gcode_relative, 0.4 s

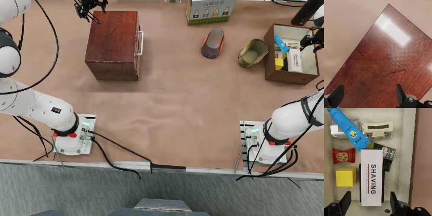R 446 -748 177, -1 -1 -100, -11 -99 1, 70. L 488 382 331, 0 0 -100, 63 -77 0, 88. Camera -248 27 1080, 34 2 -94, 4 -100 0

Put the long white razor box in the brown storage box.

T1 G91 G1 X0.4 Y-0.6 Z64.7 A-0.1 B-0.1 C-0.1 S88.4
T2 G91 G1 X0.0 Y0.0 Z0.0 A0.0 B0.0 C0.0 S88.3
